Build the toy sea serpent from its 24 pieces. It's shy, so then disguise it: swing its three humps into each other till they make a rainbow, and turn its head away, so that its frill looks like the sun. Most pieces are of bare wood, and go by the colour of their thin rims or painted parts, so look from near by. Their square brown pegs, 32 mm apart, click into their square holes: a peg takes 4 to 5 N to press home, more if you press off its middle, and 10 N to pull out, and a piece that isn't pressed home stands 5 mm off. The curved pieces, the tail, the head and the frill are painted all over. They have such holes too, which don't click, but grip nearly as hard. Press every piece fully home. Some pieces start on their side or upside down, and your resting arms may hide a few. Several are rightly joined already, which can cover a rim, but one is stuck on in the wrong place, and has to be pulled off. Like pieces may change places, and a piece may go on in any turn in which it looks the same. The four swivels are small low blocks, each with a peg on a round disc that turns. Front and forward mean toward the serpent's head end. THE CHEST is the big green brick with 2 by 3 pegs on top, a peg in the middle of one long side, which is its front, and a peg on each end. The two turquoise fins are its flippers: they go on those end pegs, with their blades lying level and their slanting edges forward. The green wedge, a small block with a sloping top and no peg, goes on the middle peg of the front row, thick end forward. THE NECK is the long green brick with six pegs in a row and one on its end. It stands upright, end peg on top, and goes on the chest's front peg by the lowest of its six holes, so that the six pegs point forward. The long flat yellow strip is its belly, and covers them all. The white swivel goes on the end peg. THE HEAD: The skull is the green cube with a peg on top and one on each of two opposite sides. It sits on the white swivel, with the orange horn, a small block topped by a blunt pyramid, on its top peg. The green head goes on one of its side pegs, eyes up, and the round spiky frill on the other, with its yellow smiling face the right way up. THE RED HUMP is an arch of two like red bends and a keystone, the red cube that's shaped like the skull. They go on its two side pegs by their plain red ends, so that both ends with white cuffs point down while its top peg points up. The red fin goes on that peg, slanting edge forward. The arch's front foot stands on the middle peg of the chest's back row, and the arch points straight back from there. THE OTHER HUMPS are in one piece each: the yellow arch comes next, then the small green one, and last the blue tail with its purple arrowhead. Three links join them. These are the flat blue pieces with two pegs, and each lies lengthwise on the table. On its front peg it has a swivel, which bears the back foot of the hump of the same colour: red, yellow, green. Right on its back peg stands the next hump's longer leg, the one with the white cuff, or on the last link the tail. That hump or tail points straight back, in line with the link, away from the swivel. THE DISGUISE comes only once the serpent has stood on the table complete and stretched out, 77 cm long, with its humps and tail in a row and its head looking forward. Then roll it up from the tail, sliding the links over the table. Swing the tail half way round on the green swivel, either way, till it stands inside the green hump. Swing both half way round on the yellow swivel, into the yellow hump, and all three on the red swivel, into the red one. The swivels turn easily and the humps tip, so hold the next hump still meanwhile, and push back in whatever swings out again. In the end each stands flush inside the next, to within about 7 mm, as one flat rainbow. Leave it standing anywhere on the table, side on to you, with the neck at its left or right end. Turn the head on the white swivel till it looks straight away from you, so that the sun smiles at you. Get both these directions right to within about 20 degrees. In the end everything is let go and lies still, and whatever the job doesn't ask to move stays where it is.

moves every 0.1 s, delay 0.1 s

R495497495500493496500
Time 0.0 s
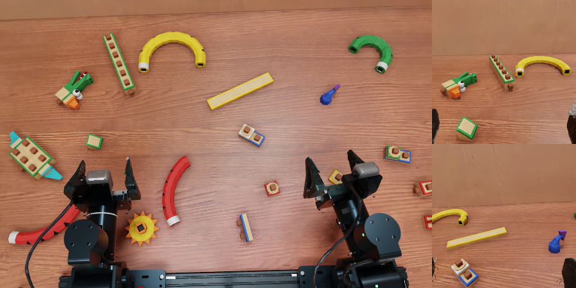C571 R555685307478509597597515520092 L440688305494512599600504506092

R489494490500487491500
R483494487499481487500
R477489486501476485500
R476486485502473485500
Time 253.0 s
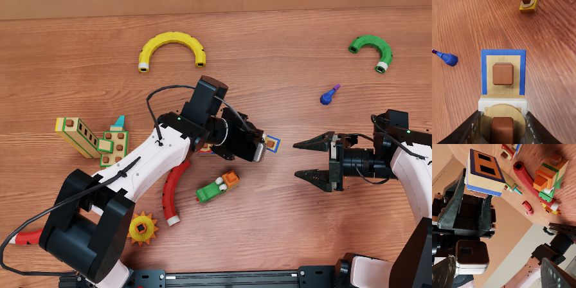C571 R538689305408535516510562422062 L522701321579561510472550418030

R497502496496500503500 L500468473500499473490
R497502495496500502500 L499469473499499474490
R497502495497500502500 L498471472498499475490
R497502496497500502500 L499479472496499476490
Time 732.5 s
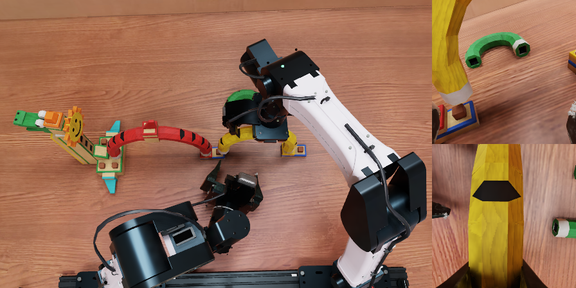C571 R523698324491600498498502600028 L510718309526526593592521468091

R504498503502500497490 L493501502500497502500
R504498503503500497490 L493502502500497502500
R505498503502500496490 L493502502500497502500
R505498503502500496490 L494501501501497502500
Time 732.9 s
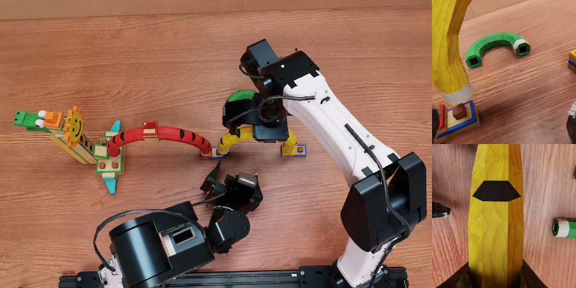C571 R523698324491600498498502600028 L510718309526526593592521468091

R505498503502500496490 L494501501501497502500
R504498503503500497490 L494501502501497502500
R504498503503500497490 L493501502500497502500
R505498503502500496490 L493501502500497502500
R505498503502500496490 L494501502501497502500
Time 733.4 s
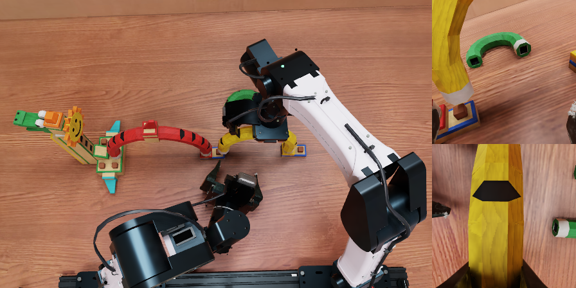C571 R523698324491600498498502600028 L510718309526526593593521469091

R505498503502500496490 L494500502501497501500
R505498503502500497490 L494501502501497502500
R505502504504500495490 L494501502500497502500
R504505504504500494490 L494501502500497502500
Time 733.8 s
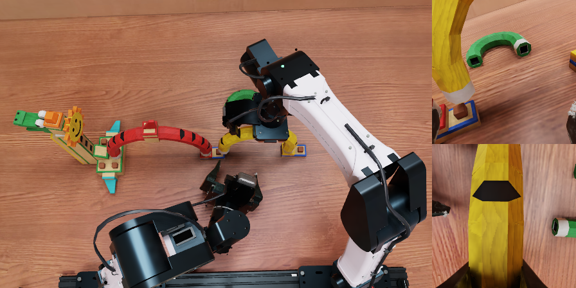C571 R523698324492600499498501600028 L510718309526526593593521469091

R505506503504500493490 L494500502501497501500
R506505503503501494490 L494499503501497501500
R507505504502502495490 L494500503501497501500
R506504503502502496490 L494500502501497501500
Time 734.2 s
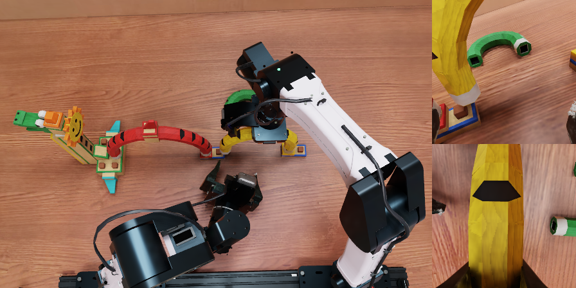C571 R523699324495600501497499600028 L510718309525527593592521469091

R505504503502502497490 L494500502
R502503501500502499490 L494501502501497502500
R499502499499502501490 L494501502500497502500
L494501502500497502500
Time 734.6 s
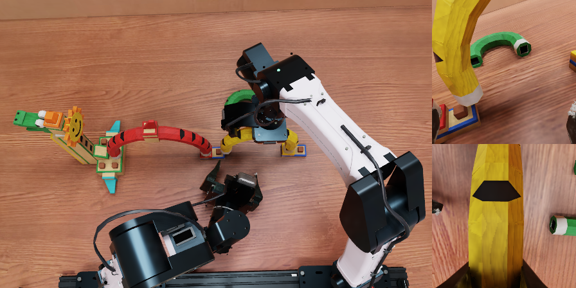C571 R524700324496600501497499600028 L510718309525526593593521469091

L494500502501497501500
L495499502
R501501501 L494500502501497501500
R502501501 L494501502500497502500
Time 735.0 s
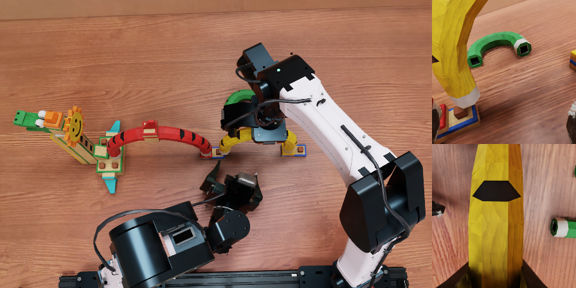C571 R523700324495600500497499600028 L510718309525526593593521469091

R502501501 L494501502500497502500
R502501501 L494500502501497501500
L494499503
L494500503501497501500
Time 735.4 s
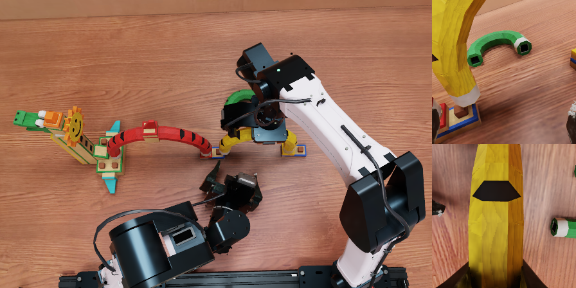C571 R523700324495600500497499600028 L510718309525526593593521469091

L494501502500497502500
L494501502500497502500
L494501502500497502500
L495500502
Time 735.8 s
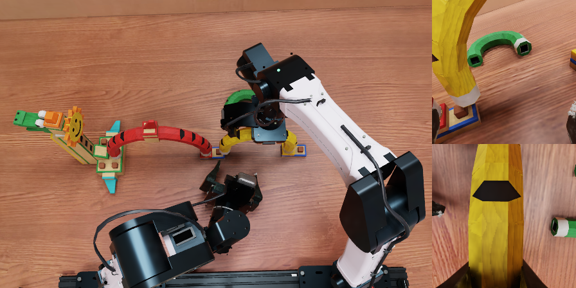C571 R523700324495600500498500600028 L510718309525527593592522469091

L495499502
L495499502
L495499502
L495498503
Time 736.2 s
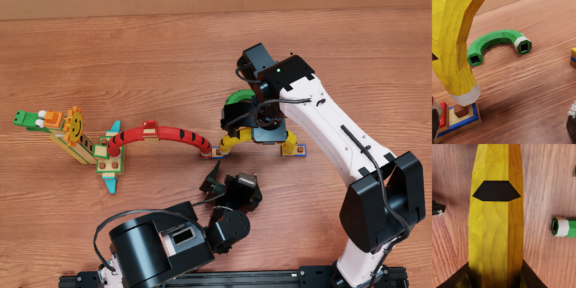C571 R523700324495600500498500600028 L510718309525527593592522469091

R502501501 L495498503501497500500
R503501502 L495498503
R503501502 L495499502
R503500502 L495499502
R503500502 L495499502
R503500502 L495499502
R503500502 L495499502
R503500502 L495499502
R503500502 L496499502
R502500501 L496499502
L496499501
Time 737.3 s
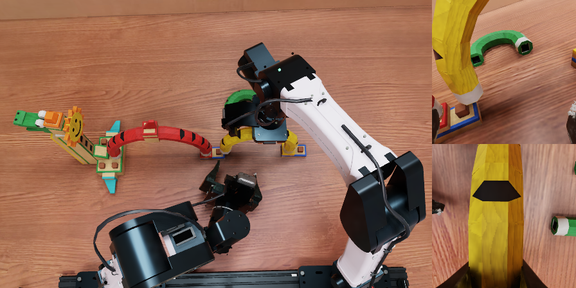C571 R524700324495600500499500600028 L509718309525527593592522469091

L496499501
L496499501
L496499502
L496499502
L497499501
L497500501
L497500501
L497500501
L497500501
L497500501
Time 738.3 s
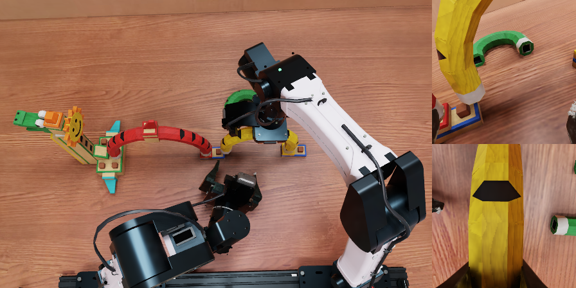C571 R524700324495600500498499600028 L509718309524526593593522470091

L498500501
L498500501
L498500501
L498500501
L498500501
R499501501 L498500500
R498501501
R498503501
R498503501499500501490
R498503501
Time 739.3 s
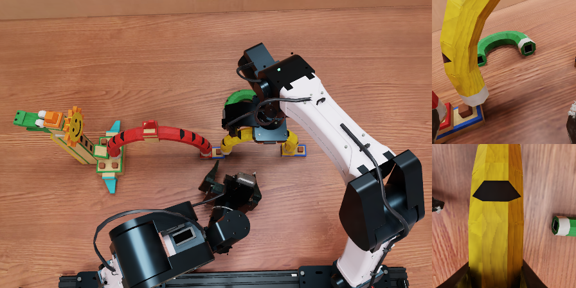C571 R524701324495600500498500600028 L509718310523526594593522471091

R498504501
R498504500499500500490
R498505500
R498505500
R498504500
R498504500
R498505500
R498504500
R498504500
R498504500
R498504500
R498504500
R498504500
R499504500
R499504500
R500503500
R499503500
R499503500
R499503500
R500503500
R500503500
R500503500
R499503500
R499503500
R500505499
R500508499
R500510497498500500490
R501513496497500499490
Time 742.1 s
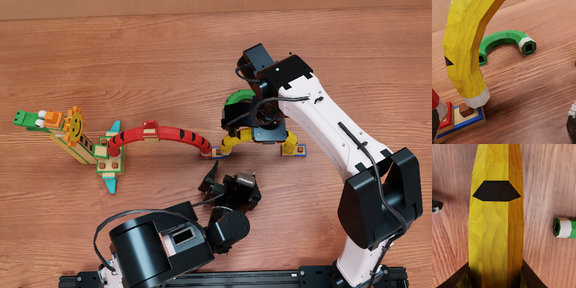C571 R523702325495600499498501600028 L509718309523526594593523471091

R501513496496500499490
R500513496496500499490
R500513496496500499490
R500513496496500499490
R500513496496500499490
R500513496496500499490
R497496497501499502490
R494479499506499505490
R494480499505499505490
R495481500505500505490
R495481500505500505490
R495481500505500505490
R495488500503499504490
R494493500502499504490
R494497499500499503490
R494501499
R494501499499499503490
R491501498
R488501498500499503490
R488501498
R486501497
R488501495
R490500496
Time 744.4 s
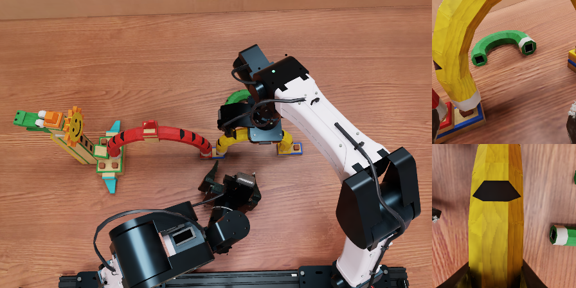C571 R521703325494600500496500600028 L509718309523526594593523471091

R492499496
R493499497
R493499497
R493499497
R493499497
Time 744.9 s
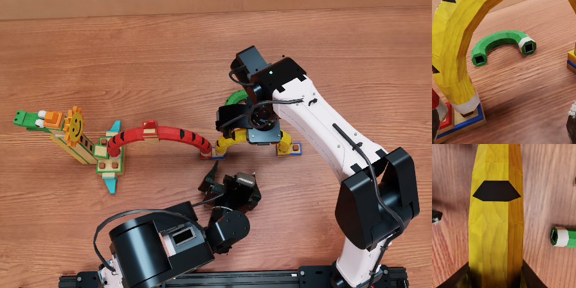C571 R520703324494600500497499600028 L509718309523526594593523471091

R494499498
R495499499
R495499499
R496499499
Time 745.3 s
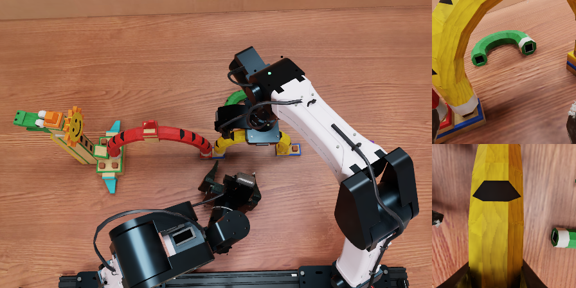C571 R520703324494600500497500600028 L509718309523526594593523471091

R496499499
R496499499
R496499499
R496499499
R496499499
R496499499
R497499499
R498499499
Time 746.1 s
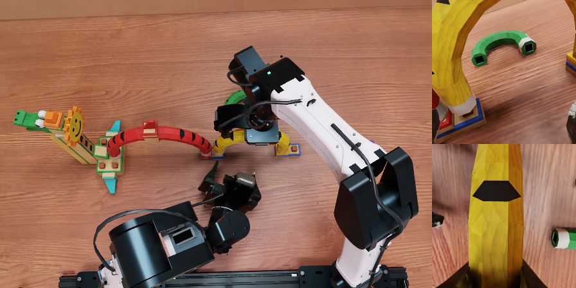C571 R519703324494600500498500600028 L509718309523526594593522471091

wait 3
R501500500501500499490
R501500501
hold
R502500501
R502500501
R502500501
R502500501
R502500501
R502500501
hold
R502500501
R502500500
hold
hold
R502500500
R504500502
R507500503
R507500503
R506500503
R506500503
R506500503
R506500503
R506500503
R506500502
R505500502
R505500502
R505500502
R505500502
R505500502
R504500502
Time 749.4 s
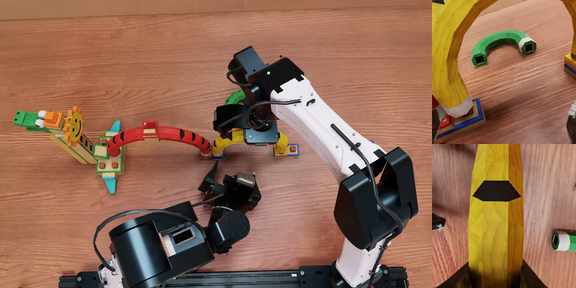C571 R519702324493600500498500600028 L509718309523526594593523471091

R504500501
R503500501
R503500501
R503500501
R503500500
R503500501
R503500500
R503500501
R503500500
R503500501
R503501500
R502501500
R501502500500500498490
R499503499501499497490
R498503499501499496490
R498503500502500496490
R498504500502500495490
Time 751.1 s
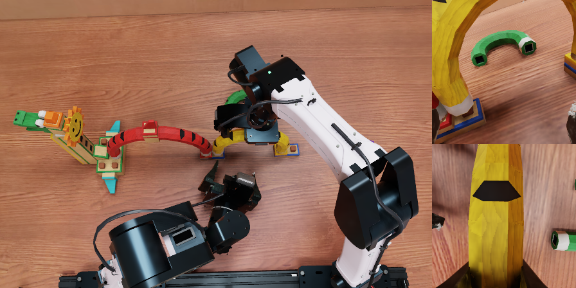C571 R519702324493600500497500600028 L509718309523526594593523471091

R498505500503500494490
R499504499502501495490
R500504500501501495490
R500504499501501496490
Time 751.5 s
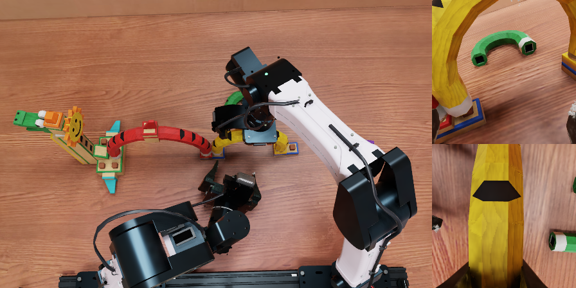C571 R518703324494600501496499600028 L509718309523526594593523471091

R499504499501501496490
R500504499501501496490
R500504499501501496490
R499504499501501496490
R500504499501501496490
R500504499501501496490
R500504499501501496490
R500504499501501496490
R500504499501501496490
R500504499501501496490
R502502499499501498490
R505500498498501500490
R505500498
R505500499
R504500498
R504500498
R504500498
R504500498
R504500498
R503500499
R502500500
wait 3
R501500499
R501501499499500500490
hold
R500502499
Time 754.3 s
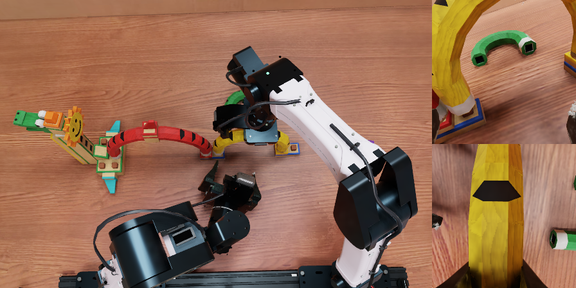C571 R519703324494600501497499600028 L509718309523526594593523471091

R499502499500499499490
R498503498501499497490
R497504498501499496490
R497504498501500495490
R497504498501500496490
R498503499501500497490
R499502500
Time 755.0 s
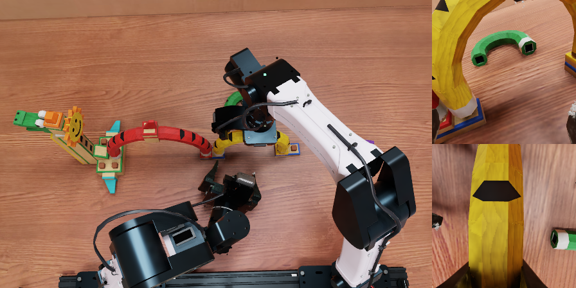C571 R519703324496600501496499600028 L509718309523526594593523471091

R498502500
R498502500
R498502499
R498502499
R498502499
R498502499
R498502499
R498502500
R499502500
hold
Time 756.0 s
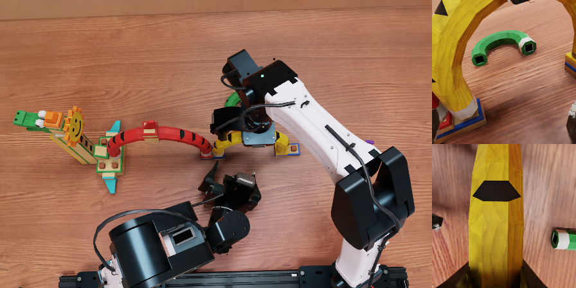C571 R519703324498600501496499600028 L509718309523526594593523471091

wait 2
R500503500
R500505500498500500490
R503511496496500498490
R505517494495500497490
R507521493494500495490
R508526490492500494490
R509529489491500494490
R510529488491500494490
R511533486490500493490
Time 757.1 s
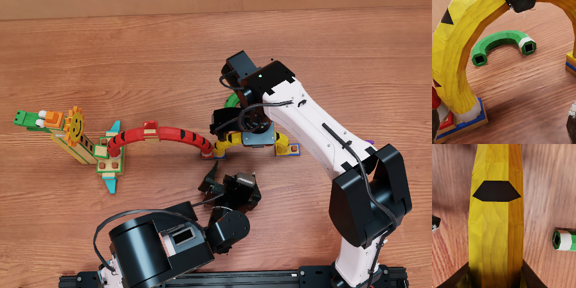C571 R519705324499600501497499600028 L509718309523526594593523471091

R513537484488500491490
R513536484487500492490
R513536487487500492490
R514536486488500493490
R515536484489500494490
R513536482490499493490
R512535480491499492490
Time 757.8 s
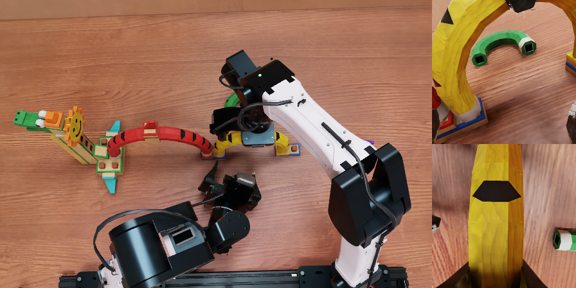C571 R519705324499600500497500600028 L509718309523526594593523471091

R511535481490499491490
R511534483489500490490
R511534485487500490490
R510535487487500491490
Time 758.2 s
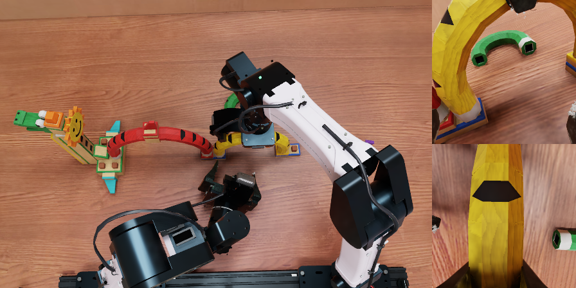C571 R519705324499600501497499600028 L509718309523526594593523471091

R511536486488500492490
R512536484489500493490
R506519491494500498490
R501502496499500502490
R501503496
R502504496
R502504496
R502504496
R502504496
R502504496
R502504496
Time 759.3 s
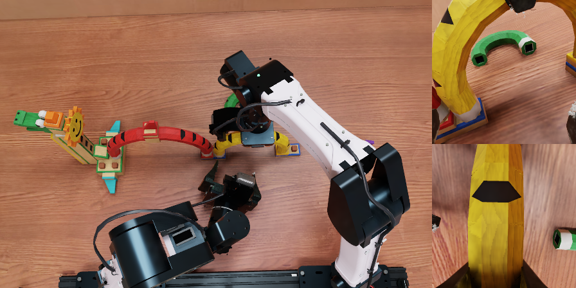C571 R519705324500600500497500600028 L509718309523526594593523471091

R502504496
R502504496
R502504496
R502504496
R501504496
R501504496
R501502498
R500500500500500500490
R500500500500500500532
R500500500500500500532
R500500500500500500526
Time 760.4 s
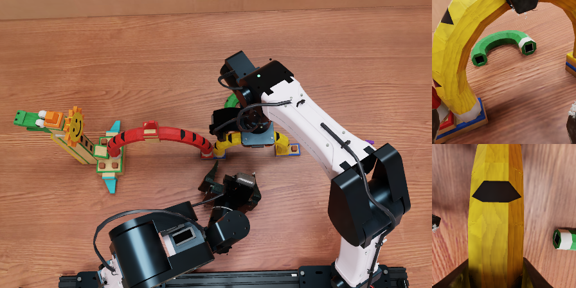C571 R519705324500600500497500600045 L509718309523526594593523471091

hold
hold
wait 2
R498482503502500501500 L503478504500500498462
R497464506504500502500 L506456507500499495462
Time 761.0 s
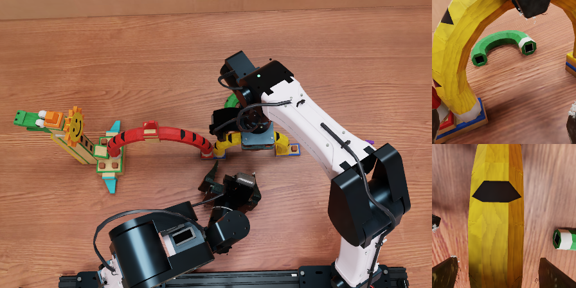C571 R519705324500600500497500600059 L508718309523528593593524471082

R504444508507500504500 L508434510500499491483
R511432509510500506500 L508427513498498490500
R526450504507500504500 L506435512497498491500
R536466504506499503500 L506440511497499490500
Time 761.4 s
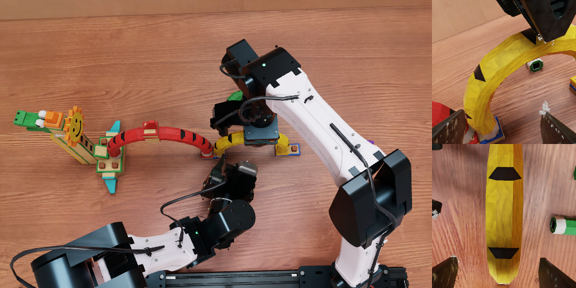C571 R521694323500600500497500600059 L507702311520532593593524472054

R542482500503498501500 L506447510496499491500
R532491496 L506462508497500493500
R532493495501497500500 L507460510497499492500
R534491497502497500500 L505459510495499494500
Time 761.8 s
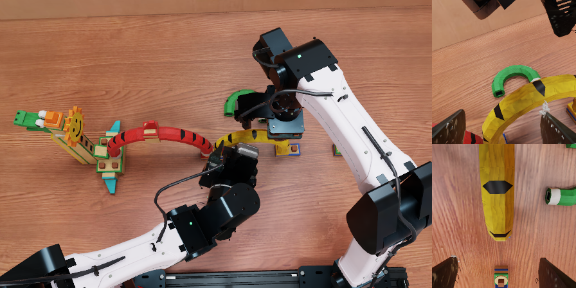C571 R532690324500600501499499600059 L507688313519536591594520472054

R541489498503497501500 L505450512495498493500
R530488499503497501500 L507455510498499491500
R532489498503496501500 L507459513495498493500
R536490498503496500500 L505465515490498497500
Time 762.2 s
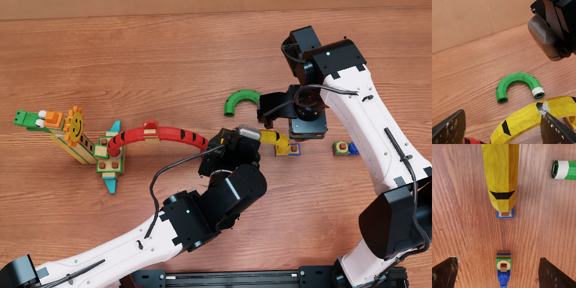C571 R543690324500600500500500600059 L507677315517541589595518473054

R541491498503497500500 L507462519490497496500
R542489499504496500500 L509466522488496494500
R543490499504495500500 L508473522486496495500
R541490499504495500500 L508477522486496494500
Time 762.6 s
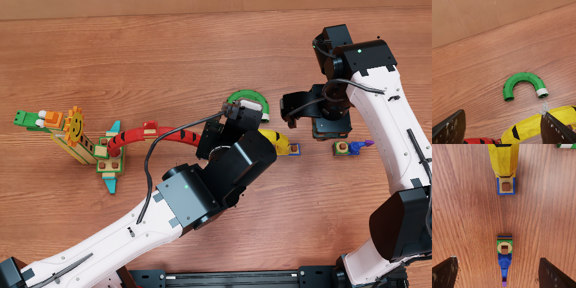C571 R557690324500600499501501600059 L506665321511555583596517476054

R527494501502495500500 L509481525484495493500
R512498503501495500500 L509487528481494493500
R504498503501496500500 L509494532480494493500
R503498503 L510499532479494493500
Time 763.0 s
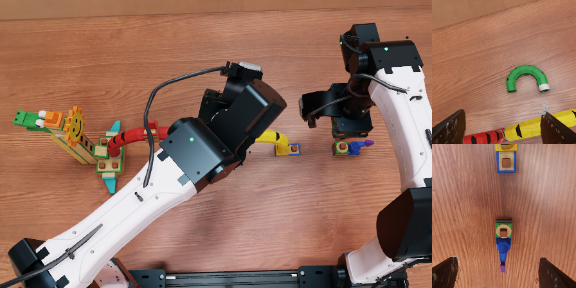C571 R563690324500600499498501600059 L505659328506569573597512480054

R503498503 L510510531478494493500
R503498503 L511520531479493493500
R503497503 L510534527481494494500
R503497503 L510542523484495494500
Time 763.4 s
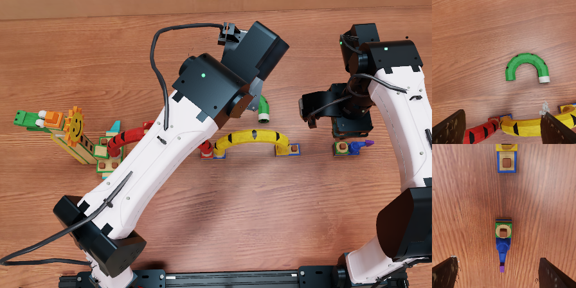C571 R563690324500600499498501600059 L505662337502584555599507486054

R503497503 L508545519485496495500
R503497503 L505545514487496497500
R503497503 L503547510488497499500
R502497503 L503534505492498499500
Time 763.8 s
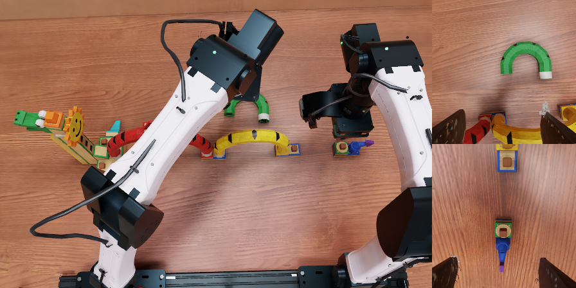C571 R563690324500600499497501600059 L506676342502591542600502490054

R501497502 L501540504491498500500
R500497502 L499548505489497501500
R500498502 L498543504490498502500
R500498502 L499548505491497501500
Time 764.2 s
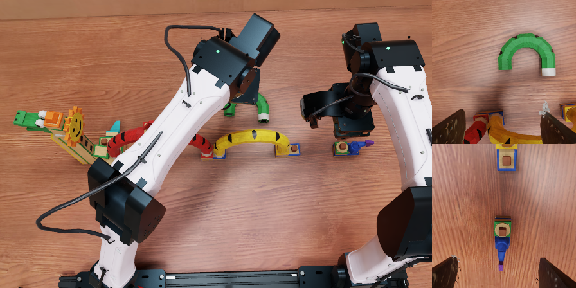C571 R563690325500600499496501600059 L505683343501593536600502491054

R500498502 L501549507492497500500
R500498502 L500555507491497500500
R500498502 L498546505491498501500
R500498501 L497547503492498501500
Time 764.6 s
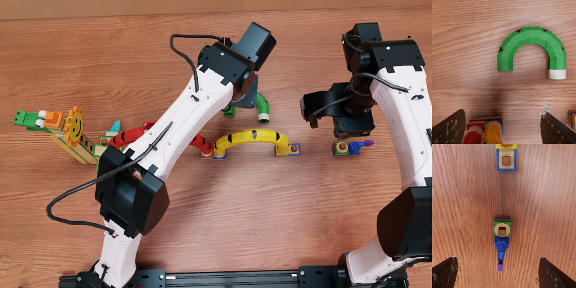C571 R563689325500600500496500600059 L506694345500595531600502493054

L499548504493498500500
L499553504493498500500
L497547502492498501500
L497543501493498501500
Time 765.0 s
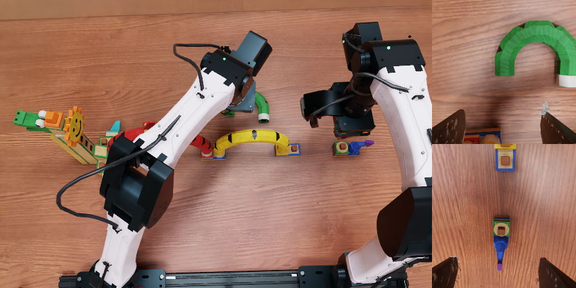C571 R563689325500600500496500600059 L506705346500596528600501494054

L498537502495498500500
L498535501496498500500
L497534500495499501500
L497531499495499501500
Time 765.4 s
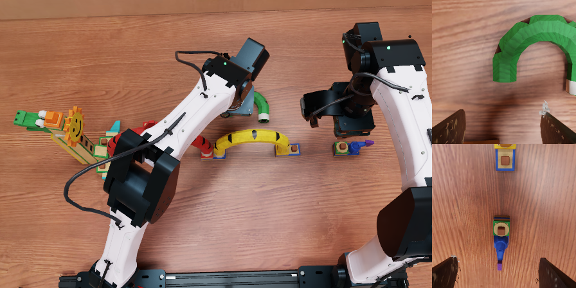C571 R563689325500600500496500600059 L506712347501597526600501495054

L498522501496499500500
L499516502497499500500
L500511504499499499500
L501508505
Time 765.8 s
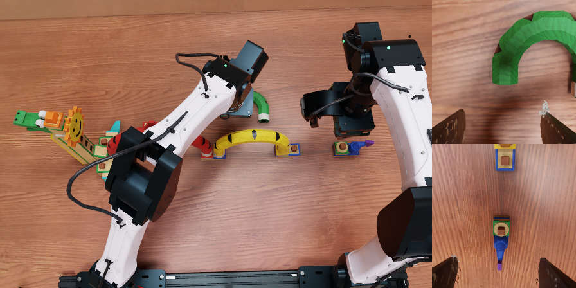C571 R563689325500600500496500600059 L506714347501597525600501495054

L502507506500499499500
L501507505
L501507505
L501507505
L501507505
L501507505
L501507505
L501507504
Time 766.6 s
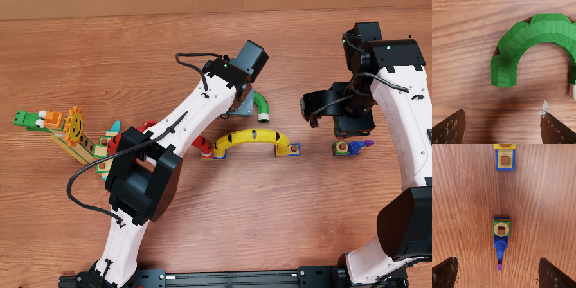C571 R563689325500600500496500600059 L506715348501597526600500495054

L501505503
L501501502
L502499503
L502499503
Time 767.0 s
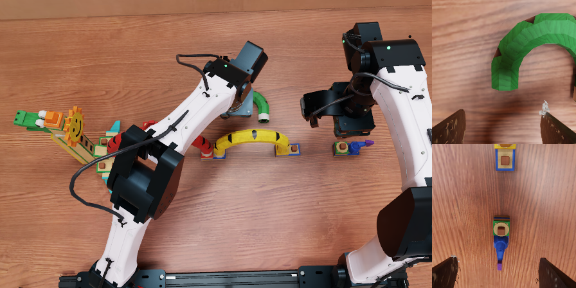C571 R563689325500600500496500600059 L506716348501597525600501495054

L502499503
L501500502
hold
hold
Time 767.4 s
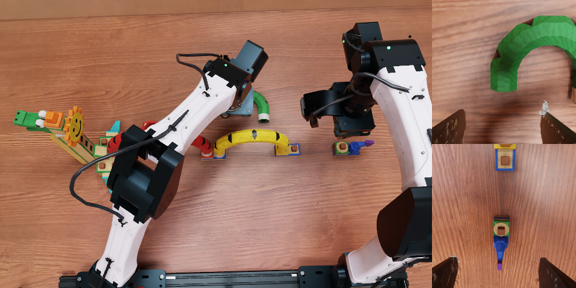C571 R563689325500600500496500600059 L506716348501597526600500496054

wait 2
L500513501499500500500
L498526501497500501500
L497533501497500502500
L495535500496500502500
L495532499497500502500
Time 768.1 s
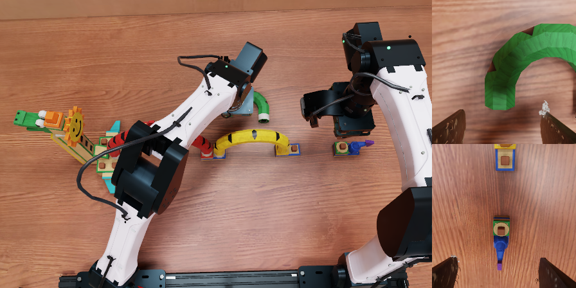C571 R563689325500600500496500600059 L507723352502596526600499496054

L494529496496501502500
L494526494496501503500
L494523493496501503500
L495520494497501503500
